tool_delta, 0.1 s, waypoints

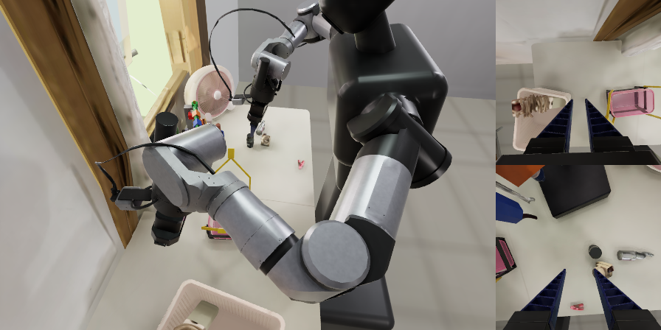R 31 710 890, -23 97 0, 28 7 96, 56. L -171 576 335, -31 95 4, 13 0 99, 26. Camera 828, 1 71 70, 100 -1 0

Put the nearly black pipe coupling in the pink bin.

R501512502500500499501 L500500500500500500501
